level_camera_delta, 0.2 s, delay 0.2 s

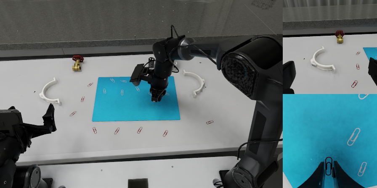R 60 558 455, 1 100 -1, 28 0 96, 8. L -313 446 316, -8 19 98, 100 4 7, 100. Camera 596, 0 76 64, 100 0 0

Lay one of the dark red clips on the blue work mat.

R493498500500467501492
